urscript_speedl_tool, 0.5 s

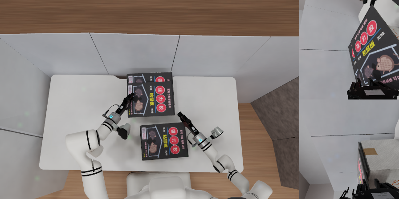R 158 1156 224, -63 0 78, 0 100 0, 26. L -94 1105 310, 48 37 80, -16 93 -33, 25. Camera 1372, 0 97 26, 100 0 0

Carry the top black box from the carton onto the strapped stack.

speedl(in_tool([-0.004, -0.001, 0.004, 0.00, 0.00, 0.00]), a=5) # right
rq_move(147) # right
speedl(in_tool([0.009, 0.130, -0.151, 0.64, 0.44, 0.16]), a=5) # left
rq_move(148) # left
